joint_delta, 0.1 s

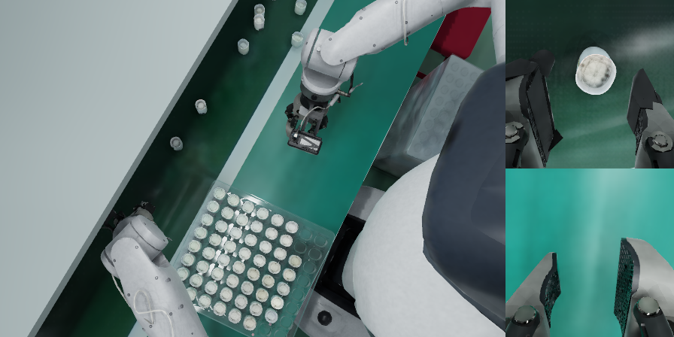R joints -16 -23 -6 -115 -41 -42 38, 286 -173 94, -7 42 -90, 99 15 -1, 34. L joints 43 -63 -44 -75 42 15 -63, 541 184 70, 39 -14 -91, -26 -97 4, 41. Camera 266 103 1011, 9 -16 -98, -88 -48 0

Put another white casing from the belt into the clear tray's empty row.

R508542518603425393374499 L510468483492536619476502
